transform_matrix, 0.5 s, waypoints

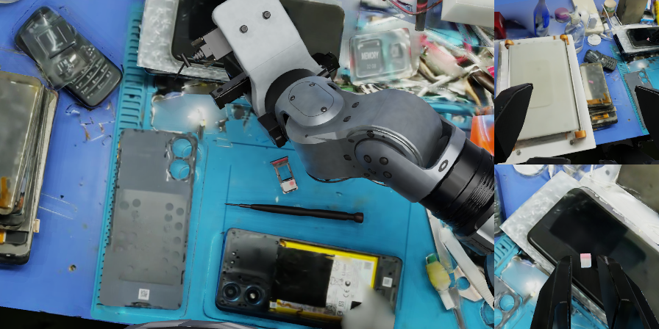R 322 -5 66, 53 39 -75, 54 -84 -5, 19. L 150 288 272, 77 -27 -58, -32 -95 2, 82. Camera 147 -5 860, 9 -1 -100, 2 -100 1
right matrix: 0.649 0.544 0.532 0.322 0.383 -0.837 0.390 -0.005 0.658 -0.050 -0.752 0.066; gripper: 0.019
left matrix: 0.554 -0.320 0.769 0.150 -0.173 -0.947 -0.270 0.288 0.815 0.017 -0.580 0.272; gripper: 0.082

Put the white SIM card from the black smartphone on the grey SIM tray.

right matrix: 0.624 0.586 0.517 0.322 0.420 -0.810 0.410 -0.007 0.659 -0.039 -0.751 0.053; gripper: 0.020
